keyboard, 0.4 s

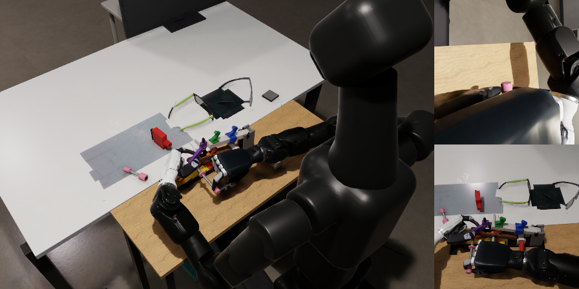R -1 973 710, -46 66 -59, -62 -71 -32, 15, tips -31 89 169, -32 130 175, -33 99 117, -52 101 114, -69 103 109. L -60 956 830, 73 30 61, -59 -17 79, 9, tips -7 94 171, -7 128 182, 6 98 122, 25 101 123, 44 103 122. Camera 1054, 0 74 68, 100 0 0

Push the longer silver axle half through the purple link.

R> a3 w3 x15 L> d1 f1 s1 x9
